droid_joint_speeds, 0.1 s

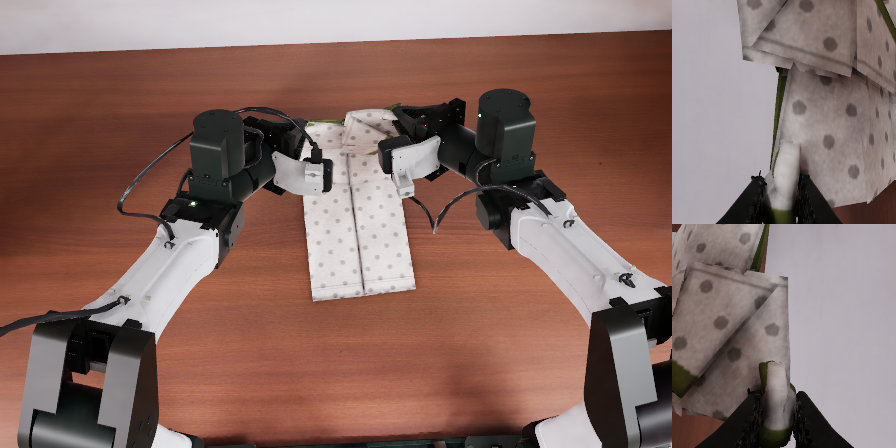R joints 12 97 59 14 -28 -89, 460 -75 203, 70 62 -35, 40 7 91, 12. L joints -15 96 57 13 21 88, 458 73 184, 73 -55 -41, -44 7 -89, 13. Camera 22 24 895, 37 0 -93, -3 -100 -1

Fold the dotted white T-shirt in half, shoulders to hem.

[0.11, -0.49, -0.87, 0.59, 0.13, -0.01, 1.00, -0.17, -0.50, -0.86, 0.58, -0.21, 0.02, 1.00]
